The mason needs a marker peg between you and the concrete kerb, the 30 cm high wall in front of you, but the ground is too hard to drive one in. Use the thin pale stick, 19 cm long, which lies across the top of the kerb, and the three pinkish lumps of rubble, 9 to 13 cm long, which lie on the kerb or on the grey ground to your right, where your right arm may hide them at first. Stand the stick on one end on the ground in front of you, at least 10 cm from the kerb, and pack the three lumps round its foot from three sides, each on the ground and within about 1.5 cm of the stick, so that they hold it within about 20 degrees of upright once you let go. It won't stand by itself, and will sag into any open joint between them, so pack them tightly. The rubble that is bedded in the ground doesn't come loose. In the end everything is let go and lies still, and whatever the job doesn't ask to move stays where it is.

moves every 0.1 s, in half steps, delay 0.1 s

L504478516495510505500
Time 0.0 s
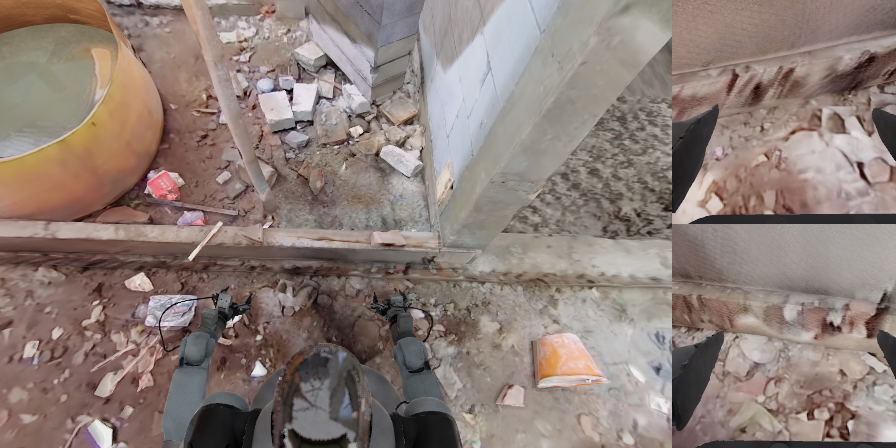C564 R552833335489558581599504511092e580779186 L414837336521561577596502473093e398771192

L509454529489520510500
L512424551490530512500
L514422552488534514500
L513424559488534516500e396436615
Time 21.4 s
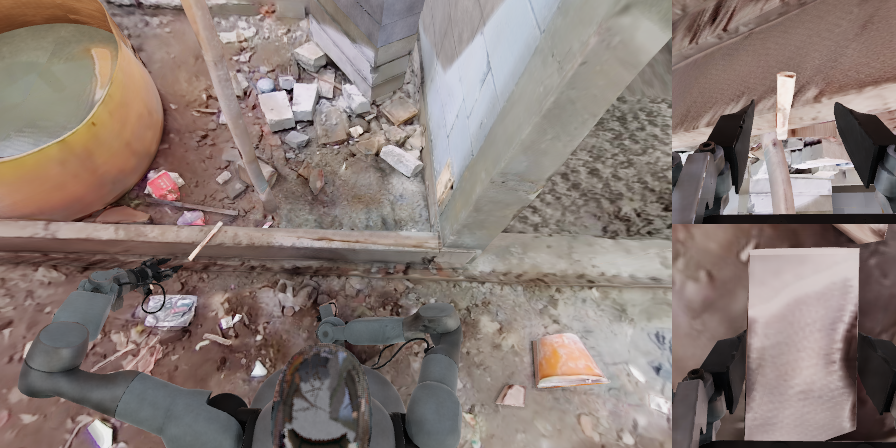C564 R497879304495598517597500526058e581763288 L360814354536574556415501553050e364692258

hold
hold
R501518504 L511512517
R502538510 L523524531500502502500
R502552512 L534534537
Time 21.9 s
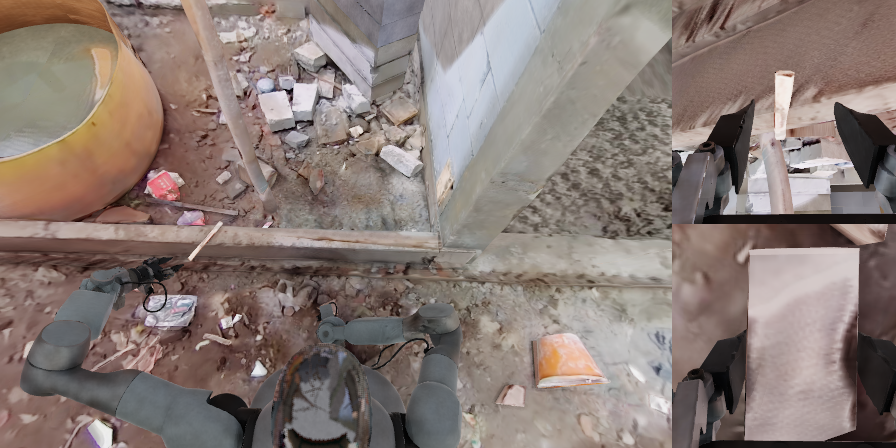C564 R498882306496598517597500526058e580764287 L362816357536574557416500554050e365694261

R502558512500502500490 L532538540
R504552512e485526480 L530540536
R504544512e489524479 L524538535
R502526512 L519536530
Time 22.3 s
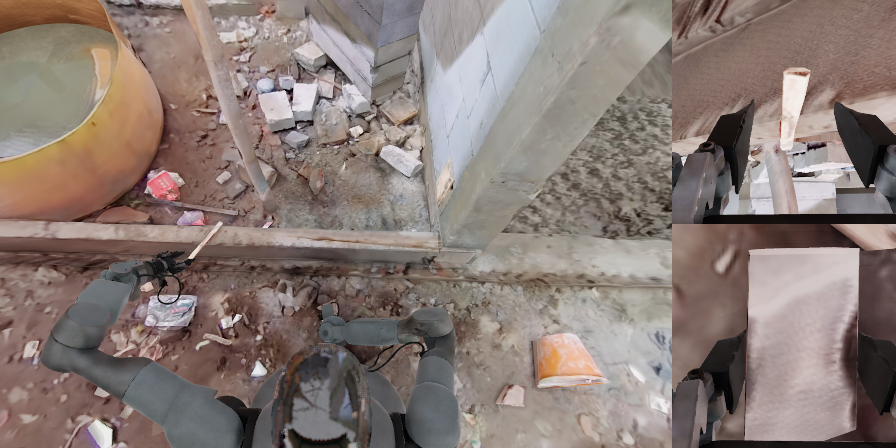C564 R499892308496598517597499525058e577767285 L369823365536574556416500554050e369698271

R498514516 L514536524
R499506518 L506524515
R499504518 L501512506
R498504514
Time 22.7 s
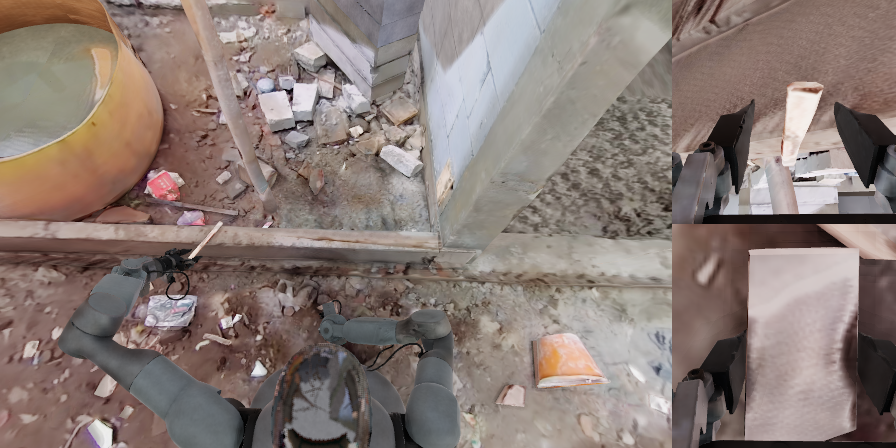C564 R500895310496599517597500525058e576769284 L371828368536574556416500554050e372702276

R495504509
R492502503500500502514e499508492 L500500500500502500460
R494500503500500502513e501508492 L500500500500502500460
R496500501500500502511 L500500500500500500460
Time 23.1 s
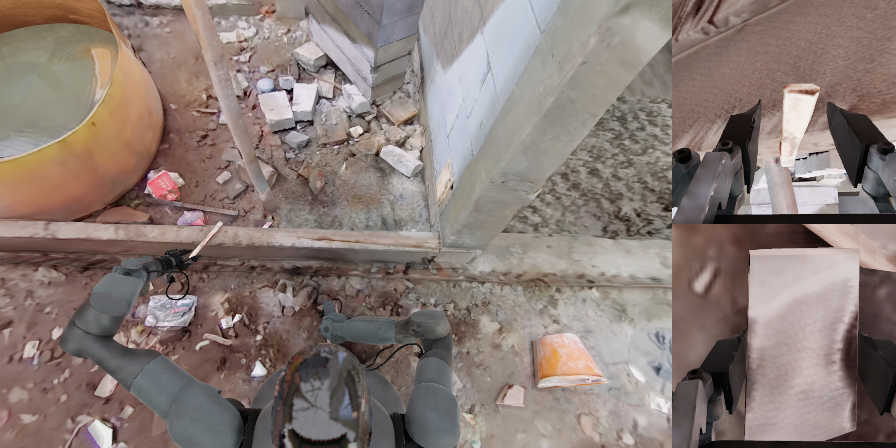C564 R499895312495598517597500525066e576769284 L371828369536574556416500554022e372702277

R501504494 L502500500500500500479
R503504491 L502500500500500500484
R501502494 L502500500500500500484
R501502496 L502500498500500500484
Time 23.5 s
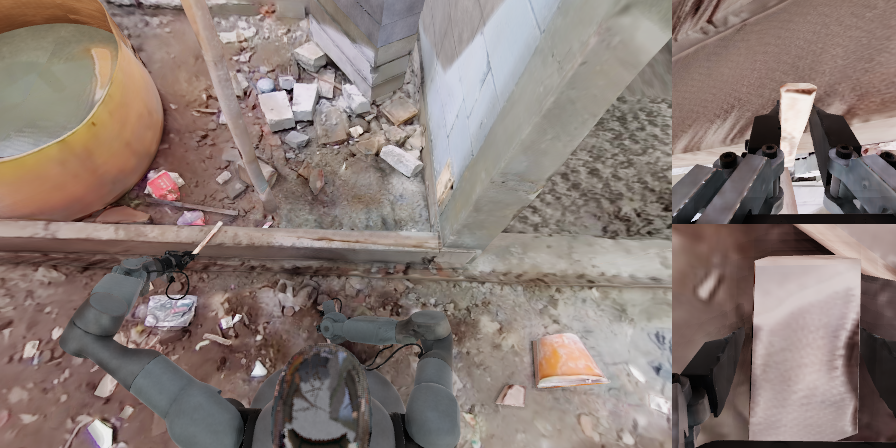C564 R499895312495598517597500525070e577769284 L371828369536574556416500554017e372702276

R501480496 L500488498
R501458494 L498476500
R498442500 L498474500
R496444501 L500480498e489490481
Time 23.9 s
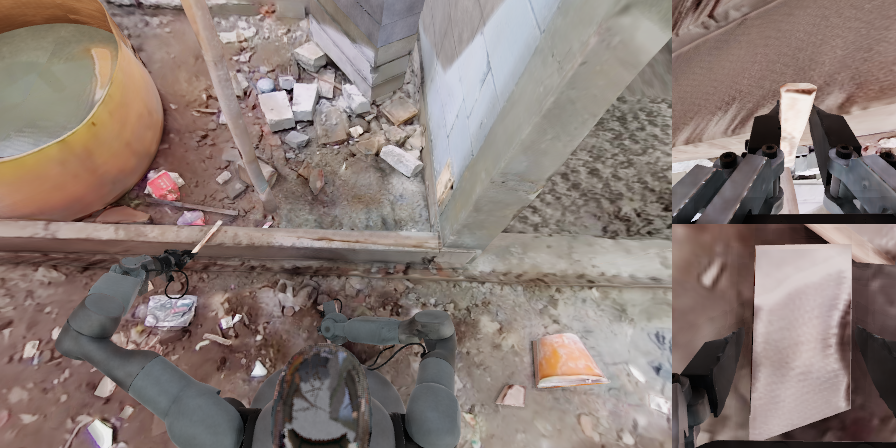C564 R500889310495598517597500525070e579768284 L371824369536574556416500554017e371700275

R498452500 L499486496e491494483
R500460500e517496493 L500486502
R498474502e511502492 L503490504
R498480500 L498498498
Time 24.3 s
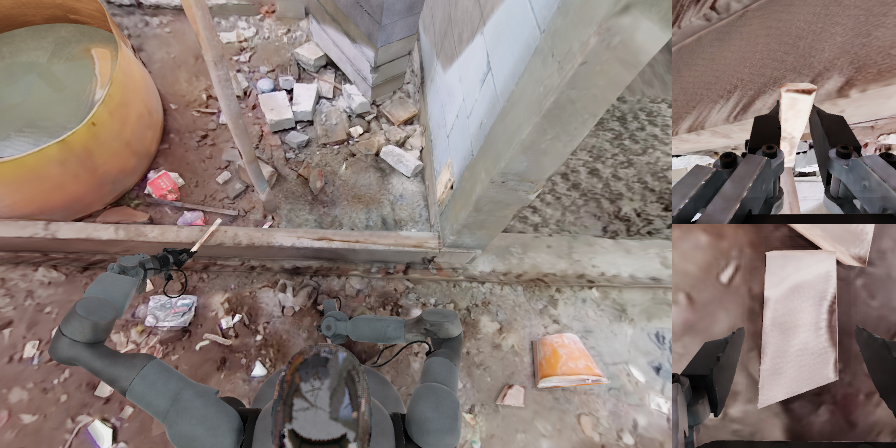C564 R500882310495598517597501525070e583766284 L371821369536574557416500554017e370698273

R500482498 L497502496
R502482502 L497502496
R501480504 L497502496
R503482504
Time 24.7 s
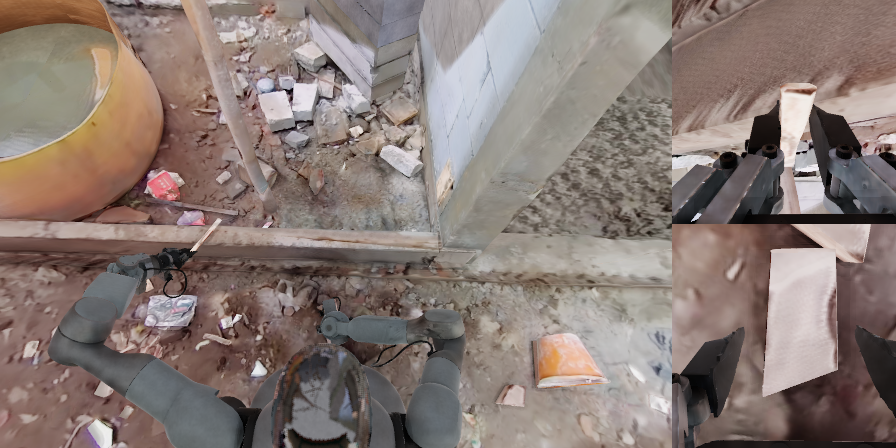C564 R500879309495598517597501525070e584765284 L371822369536574556416500554017e370698272

R501482504
R501484506
R501490506
R501494506
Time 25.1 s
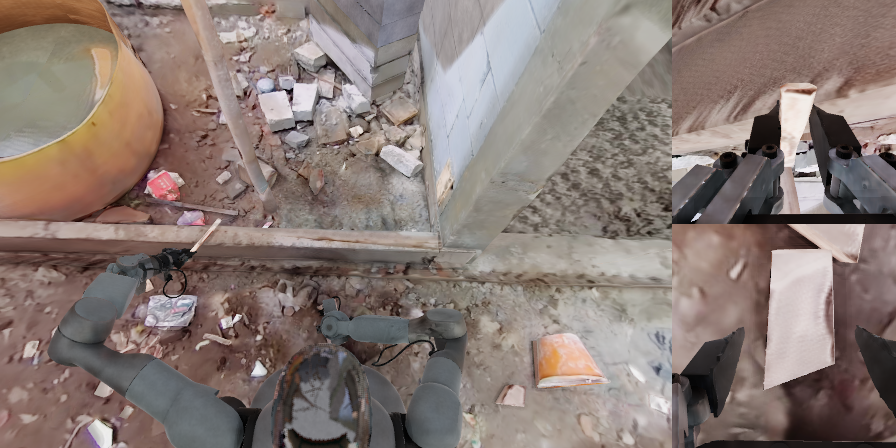C564 R499876309495598517597501525070e585764284 L371822368536574556416500554017e370698272

R503496506
R503498504
R503498506
R501498506
R501498504
hold
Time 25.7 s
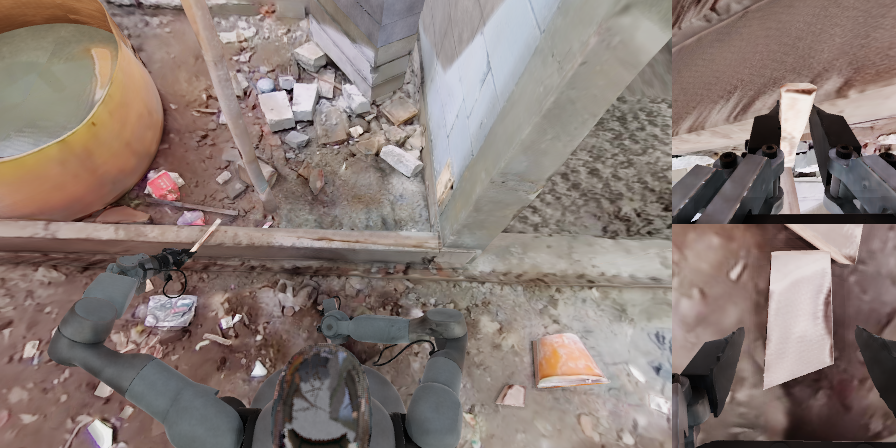C564 R500876309495598517597501525070e586764284 L371822368536574556416500554017e370698272

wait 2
R527498492502508498500 L523490488493494497490
R552498482503516495500 L543482477487488494490
R566502472503520495500 L564474472482486489490
R566502466504520497500 L570474467482486489490
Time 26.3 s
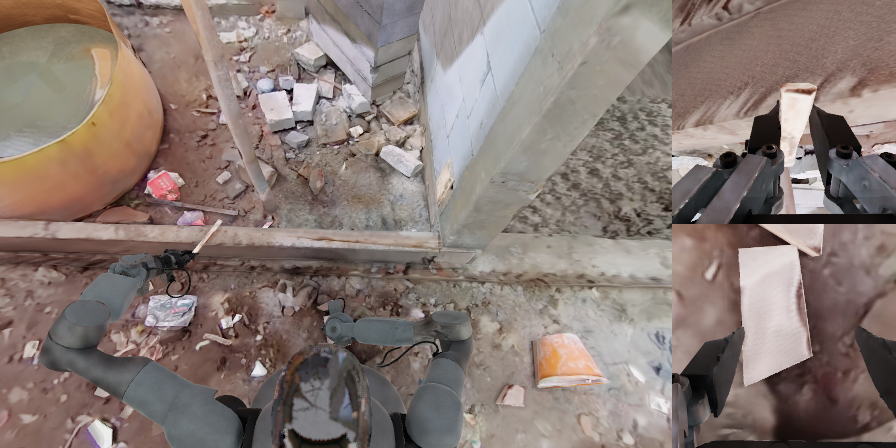C564 R508875308499598520599498516070e591764281 L377819365534578552412507547017e369693268

R568500465505520495500e547506452 L568472469482484489490
R566500466503520495500e543508453 L570474467482484489490
R561500464502522498500 L570472467482484491490
R566500470504522497500 L569474465482486491490e488488461
